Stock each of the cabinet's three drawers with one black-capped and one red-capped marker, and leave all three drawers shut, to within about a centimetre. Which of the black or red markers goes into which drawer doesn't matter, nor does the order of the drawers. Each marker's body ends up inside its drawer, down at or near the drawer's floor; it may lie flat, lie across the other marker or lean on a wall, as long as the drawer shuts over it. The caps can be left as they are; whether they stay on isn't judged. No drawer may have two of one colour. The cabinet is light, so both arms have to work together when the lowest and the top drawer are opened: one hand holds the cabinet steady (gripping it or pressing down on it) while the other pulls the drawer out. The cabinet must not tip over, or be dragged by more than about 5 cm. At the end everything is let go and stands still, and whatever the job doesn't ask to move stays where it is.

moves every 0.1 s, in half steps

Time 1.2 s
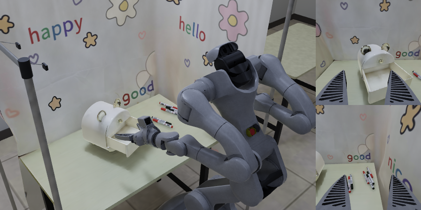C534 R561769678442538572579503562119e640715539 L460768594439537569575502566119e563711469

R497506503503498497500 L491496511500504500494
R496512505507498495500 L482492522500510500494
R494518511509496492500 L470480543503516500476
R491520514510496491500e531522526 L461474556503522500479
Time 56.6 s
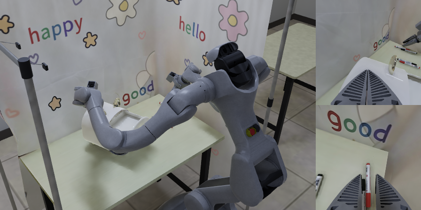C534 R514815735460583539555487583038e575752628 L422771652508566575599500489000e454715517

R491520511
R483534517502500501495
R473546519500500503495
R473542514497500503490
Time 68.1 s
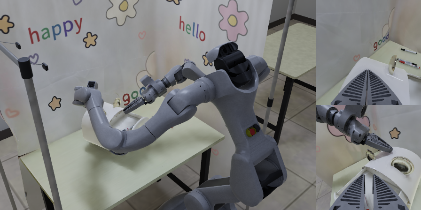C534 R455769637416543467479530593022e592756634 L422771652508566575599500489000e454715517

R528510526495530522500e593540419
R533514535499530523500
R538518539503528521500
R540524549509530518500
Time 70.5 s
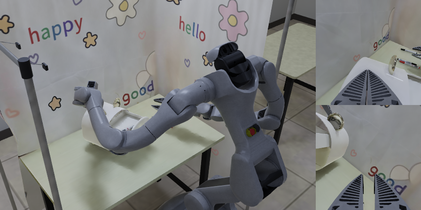C534 R493791689419521555539449577031e633759597 L422771652508566575599500489000e454715517

R543540539514522470500
R545538540509524471500
R545532543506526471500
R545532546498528475500
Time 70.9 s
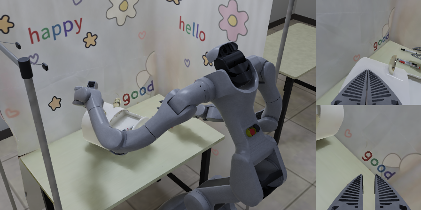C534 R502799696435533568538437567033e629760595 L422771652508566575599500489000e454715517

R547530547491528477500
R544530544481524482500
R543528546475524487500
R544524550471520491500
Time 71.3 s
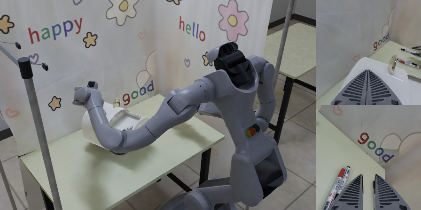C534 R511806705452551572542441569033e618762598 L422771652508566575599500489000e454715517

R540522549466516497500
R535522545463514501500
R532520542463510503500e457502555
R519508527477506502500e471500528
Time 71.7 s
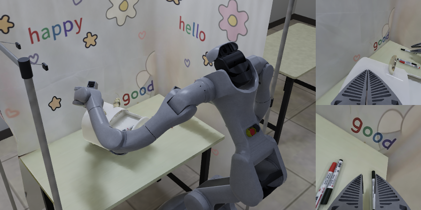C534 R518811714457567561547459578033e611763608 L422771652508566575599500489000e454715517

R518510523479504503500
R522516526475504505500
R524514528478504505500
R514510514487502503500
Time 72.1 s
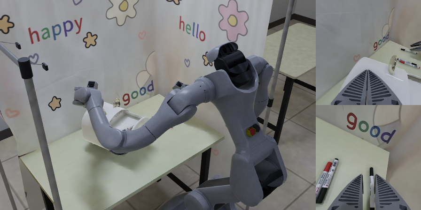C534 R521813719456573552550471582033e608763615 L422771652508566575599500489000e454715517

R511510512487502503500
R512512510485502503500
R514508514487502503500
R511508509490502502500e485498511
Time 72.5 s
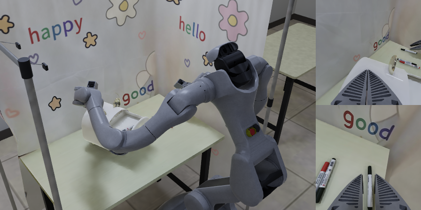C534 R523814721455576547551479583033e607762620 L422771652508566575599500489000e454715517

R511508506490502502500e484498507
R505506507490500502500
R507502511493500502500
R508502512493502502500
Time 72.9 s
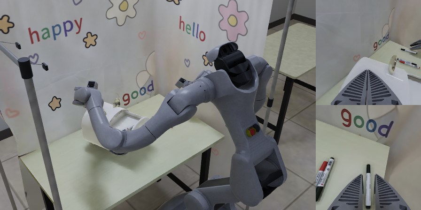C534 R525815723454578543552484584033e606761622 L422771652508566575599500489000e454715517

R505504504493500502500
R503502500
Re489500494
R501502496e488502493
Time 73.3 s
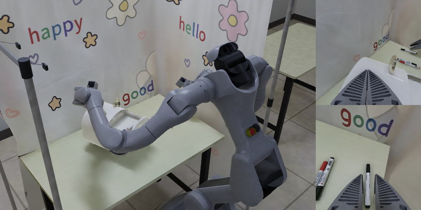C534 R525815723454579541551486585033e605761623 L422771652508566575599500489000e454715517

hold
hold
hold
hold
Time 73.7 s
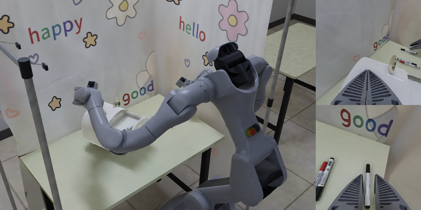C534 R525815723454579541552486584033e604761623 L422771652508566575599500489000e454715517

hold
hold
hold
hold
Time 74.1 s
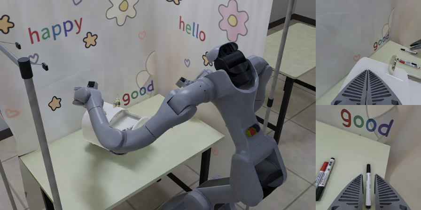C534 R525815723454579541552487585033e604761623 L422771652508566575599500489000e454715517

hold
hold
R495510506
R490520509
R479530522
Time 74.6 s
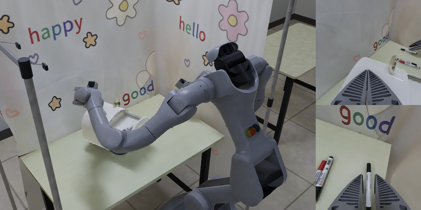C534 R524819724454579541552487585033e602761622 L422771652508566575599500489000e454715517

R470538527502502501500
R469534521500502503492e457496498
R470526514500500503492
R480512512500500500492
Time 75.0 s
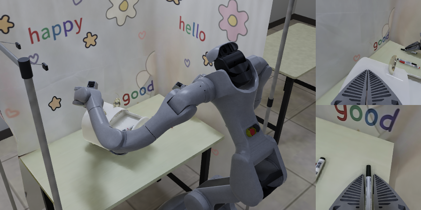C534 R520826728454579541553487584024e596761622 L422771652508566575599500489000e454715517

R488502511
R492496506502500501478
R495496503502500501480
R496496502502500501487
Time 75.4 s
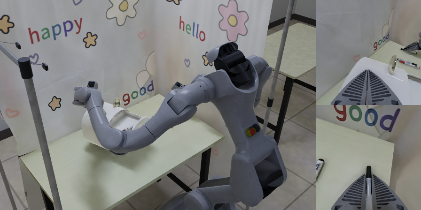C534 R519827728454579541553487584014e595760623 L422771652508566575599500489000e454715517

R497498503502500501487
R499498502500500500487
R498488499
R498476499
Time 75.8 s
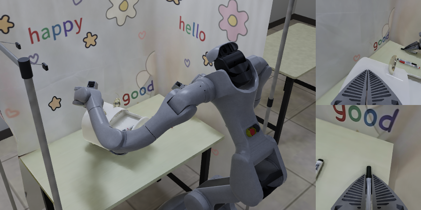C534 R519826729454579541553487584014e595760623 L422771652508566575599500489000e454715517

R494452501
R497436503
R501444506e494496511
R501460506e490498502
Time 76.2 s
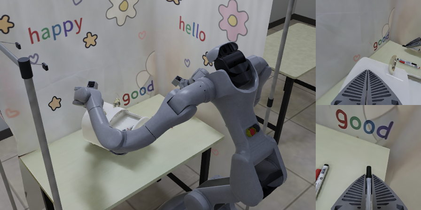C534 R519816729455579541552487584014e595760626 L422771652508566575599500489000e454715517

R494478498
R497490503
R499496502
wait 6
R492492488502496501490
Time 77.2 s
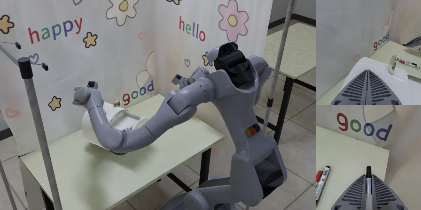C534 R519813729454579541552487584014e595760626 L422771652508566575599500489000e454715517

R485486477502492504490
R476482457501488506490
R466476443499484507490
R468478445499484507490
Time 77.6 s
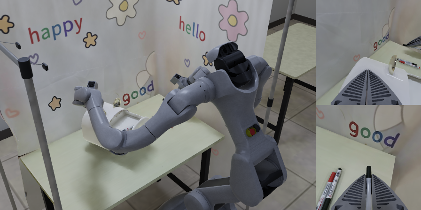C534 R514808721448576538546488588014e597760623 L422771652508566575599500489000e454715517

R469480443499484507490e506506471
R463476438501482508490e501506467
R460474438501482508490
R475484458502488504490
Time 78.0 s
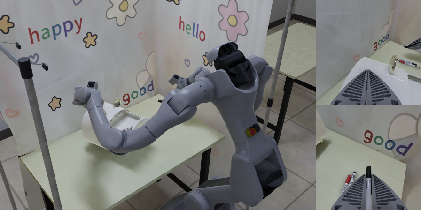C534 R507803711440573532537490592014e599761619 L422771652508566575599500489000e454715517

R476484460502488504490
R470476449502486507490
R463472441502484507490
R472484456501488506490
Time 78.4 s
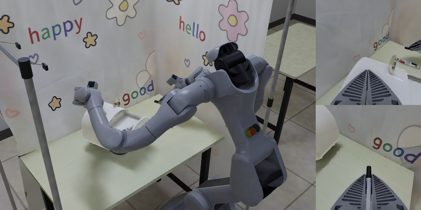C534 R501798702435570528530490595014e600762617 L422771652508566575599500489000e454715517

R473484457501488506490
R464476444499484507490
R457470433499480507490
R473482457502488504490
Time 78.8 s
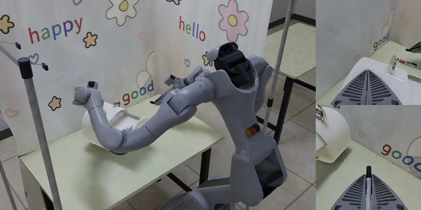C534 R495793693430568522521490597014e601762616 L422771652508566575599500489000e454715517

R472480459502488504490
R464476446501484506490
R459468440502482507490
R472476459501488506490
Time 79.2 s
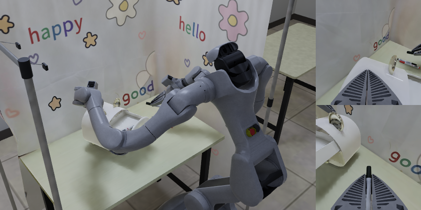C534 R489789684426565517513490599014e601762615 L422771652508566575599500489000e454715517

R472476459502488504490
R461470447503484505490
R458466441502484507490
R472476461502488504490
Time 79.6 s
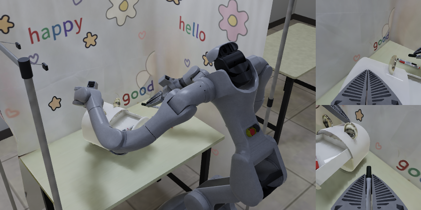C534 R483784675423563511505489599014e601762615 L422771652508566575599500489000e454715517

R471476460500488503490e501498521
R464470449502484504490e497496526
R463466448503484503490
R474478463502488501490
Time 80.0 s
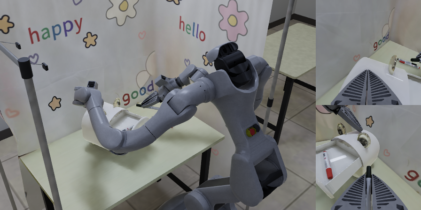C534 R476779666421562504495487599014e599762619 L422771652508566575599500489000e454715517

R474478465502488501490
R467474449502484501490
R462470442502482501490
R474482465502490501490
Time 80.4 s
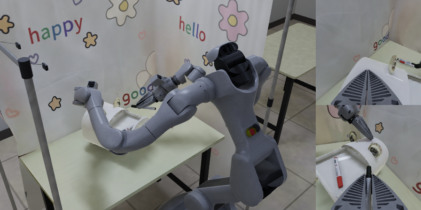C534 R470774657421561497485486598014e596760623 L422771652508566575599500489000e454715517

R474484465500490500490
R467482449501484498490e478486542
R460474445501480498490e472480552
R475484474501488498490
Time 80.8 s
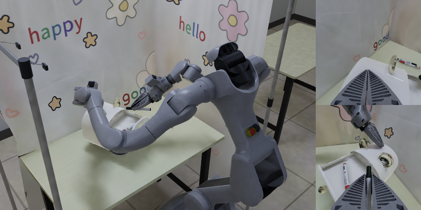C534 R464770648422561489475485596014e591758629 L422771652508566575599500489000e454715517

R473488467501486496490
R466492441501480493490
R461486441499478494490
R461498441496474489490e449460551
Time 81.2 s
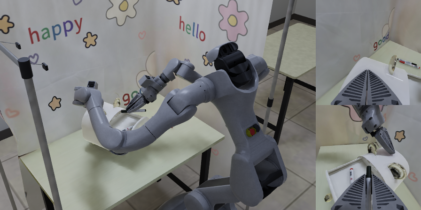C534 R458769637428565478461488591014e583753635 L422771652508566575599500489000e454715517

R461510441496472486490e441450558
R468502476501482490490
R477514484501486490490
R483528473496484489490
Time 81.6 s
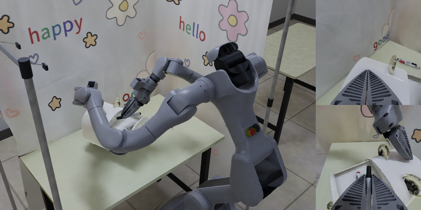C534 R452773631437571468449493586014e575746643 L422771652508566575599500489000e454715517

R486528476495484488490e472466531
R491516482496488492490e482468534
R492510506501494496490
R494518501500496497490
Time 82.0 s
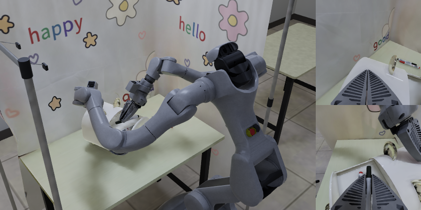C534 R451777628444574463443498582014e571741647 L422771652508566575599500489000e454715517

R498518493497496497490
R499514489497494497490e497486516
R499512489497494497490e498484522
R496508505
